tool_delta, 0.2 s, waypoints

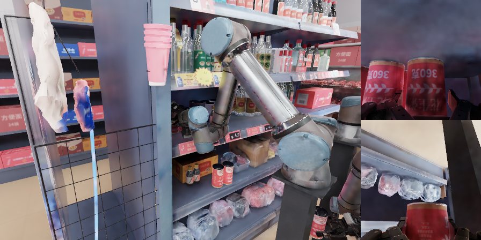R 622 730 721, -86 39 32, -35 0 -94, 65. L -41 298 1008, -38 34 86, -91 0 -41, 75. Camera 702, 0 27 96, 100 1 0

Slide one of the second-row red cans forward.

R500500500500500500459 L500499503500500500500
